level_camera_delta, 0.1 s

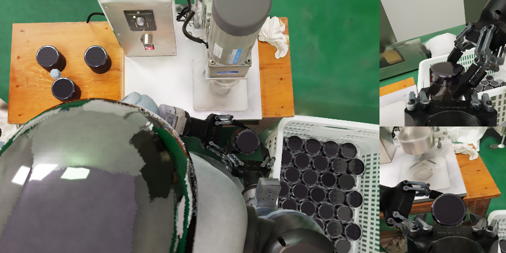R 142 938 107, -2 68 73, 99 11 -7, 84. L 144 957 116, 90 41 -16, -27 21 -94, 63. Camera 1461, 0 99 16, 100 0 0

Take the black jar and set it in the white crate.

R499502506499500500499 L500500500500500500482
